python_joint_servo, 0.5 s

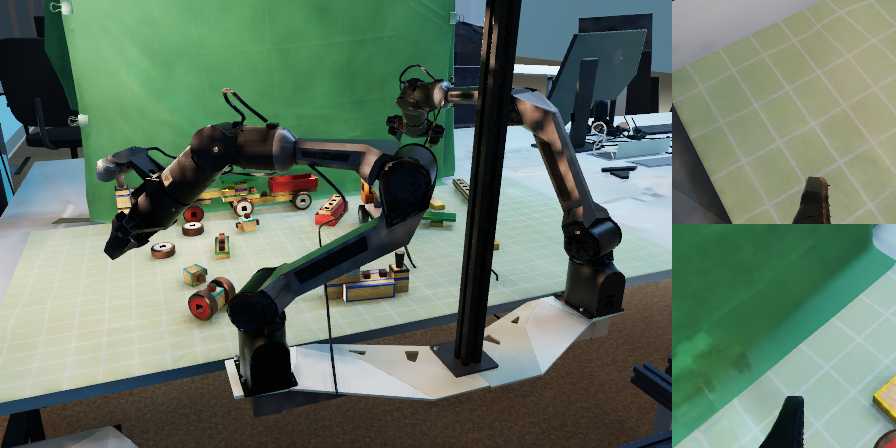R joints 21 122 -112 -47 56 81, 562 -233 194, 68 -41 -61, -61 -78 -16, 79. L joints 57 36 -31 2 43 -3, 110 475 187, 37 63 -68, 85 -52 -2, 52. Camera -689 424 499, 88 -31 -36, -33 -94 0
right.servo_j([0.360, 2.135, -1.963, -0.829, 0.971, 1.421])
right.gripper.move(0.079)
left.servo_j([0.988, 0.631, -0.545, 0.040, 0.752, -0.056])
left.gripper.move(0.052)

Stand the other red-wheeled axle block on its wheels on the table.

right.servo_j([0.361, 2.141, -1.786, -0.832, 0.896, 1.428])
right.gripper.move(0.078)
left.servo_j([0.985, 0.626, -0.549, 0.043, 0.741, -0.061])
